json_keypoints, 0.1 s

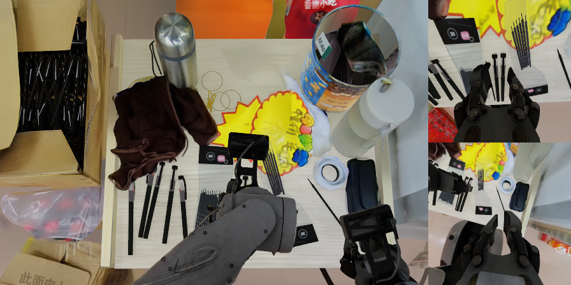R 264 -175 121, 65 18 -74, 26 -96 0, 12. L 338 -13 15, 26 -2 -97, -8 -100 -1, 34. Camera 226 52 977, 22 0 -98, 0 -100 0
{"right": {"points": [186.6, -196.2, 210.3, 260.1, -159.8, 121.2, 268.5, -190.5, 121.3]}, "left": {"points": [306.9, -10.7, 130.7, 335.9, -39.3, 14.7, 340.4, 14.3, 15.0]}}

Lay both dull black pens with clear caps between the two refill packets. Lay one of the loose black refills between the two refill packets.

{"right": {"points": [186.8, -196.4, 210.3, 260.3, -160.2, 121.2, 268.5, -190.5, 121.2]}, "left": {"points": [307.0, -10.5, 130.8, 335.7, -43.3, 14.8, 340.9, 18.2, 15.1]}}
